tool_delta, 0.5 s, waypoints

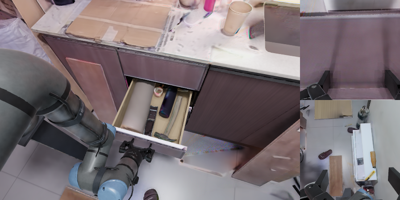R -490 -113 -397, 44 88 -15, -31 0 -95, 88. L -72 759 204, 22 71 68, -95 0 31, 80. Camera 898, -4 87 49, 100 5 0

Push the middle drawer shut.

R500500500500500500501 L476501525500500500501
